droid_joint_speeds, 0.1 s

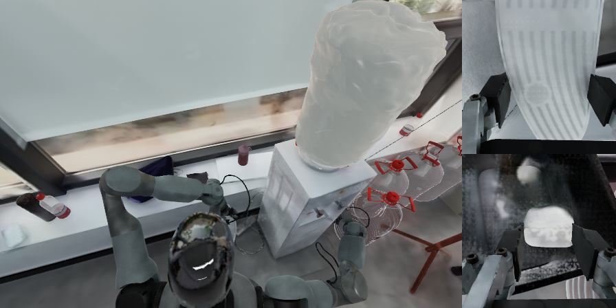R joints -38 37 13 38 25 -10 -36, 544 -683 228, 68 -1 -73, 16 -97 16, 39. L joints 116 72 -80 -110 -10 -14 40, 373 -37 463, 4 -25 -97, 7 97 -25, 61. Camera -65 -62 1529, 64 3 -77, 4 -100 0

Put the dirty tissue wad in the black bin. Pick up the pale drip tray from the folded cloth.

[0.84, 0.40, -0.32, -1.19, -0.39, 0.54, -0.17, 1.00, 0.21, 0.11, -0.31, -0.14, 0.39, 0.04, 0.07, 0.78]
